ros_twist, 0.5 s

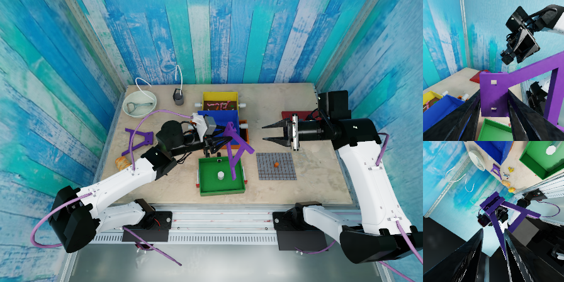R 207 -130 348, 15 93 -34, -79 -9 -61, 31. L 230 -13 307, 30 -95 -4, -95 -30 11, 40. Camera -108 22 852, 49 3 -87, 1 -100 -2

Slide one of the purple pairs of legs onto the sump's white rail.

right_twist: {linear: {x: -0.001, y: 0.000, z: 0.001}, angular: {x: 0.00, y: 0.00, z: 0.00}}
right_gripper: {position: 0.032}
left_twist: {linear: {x: -0.022, y: 0.080, z: 0.046}, angular: {x: 0.50, y: -0.47, z: -0.02}}
left_gripper: {position: 0.000}
